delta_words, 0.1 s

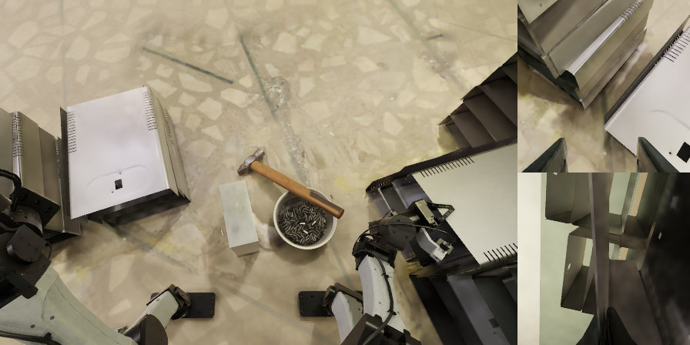R 465 620 162, 95 -10 28, 15 97 -17, 3. L -454 455 119, -68 63 39, 50 1 87, 45. Camera 881, -1 92 40, 100 1 0

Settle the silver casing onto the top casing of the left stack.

R left 9 up 40 near 8 tipaway 5 ccw 1 tipright 4 close 3 L right 0 tipaway 0 close 1
